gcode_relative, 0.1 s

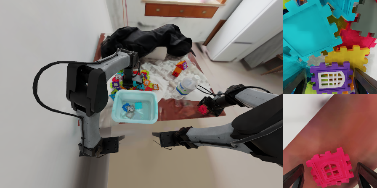R 164 -464 18, 2 -8 -100, -79 -61 3, 72. L 383 55 34, -1 10 -100, -100 9 2, 66. Camera 61 4 552, 41 -7 -91, -9 -100 4

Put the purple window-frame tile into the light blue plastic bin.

T1 G91 G1 X0.0 Y0.0 Z0.0 A0.0 B0.0 C0.0 S72.4
T2 G91 G1 X0.6 Y-0.6 Z0.5 A0.0 B0.0 C0.0 S65.5
